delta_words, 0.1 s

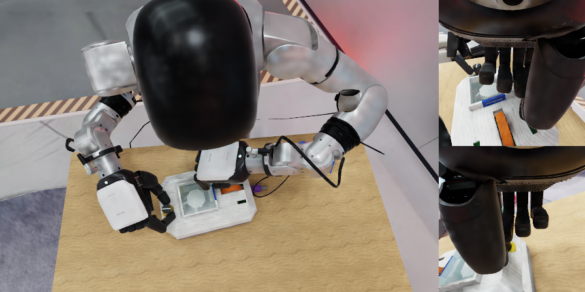R -119 636 115, 56 82 13, 29 -5 -95, 20, tips 3 96 210, -10 162 199, -14 78 131, -32 80 122, -51 87 115. L -3 640 206, 12 94 33, 96 -3 -28, 5, tips -59 -108 196, -68 -152 184, -50 -79 119, -66 -79 108, -83 -84 96. Camera 895, 0 92 40, 100 0 0

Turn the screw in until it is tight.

R left 1 near 2 tipaway 0 open 21t500495499i500509501m500500500r500500500 L right 7 down 5 away 2 tipaway 1 tipright 2 close 1t500501500i500500500r500500500l500500500
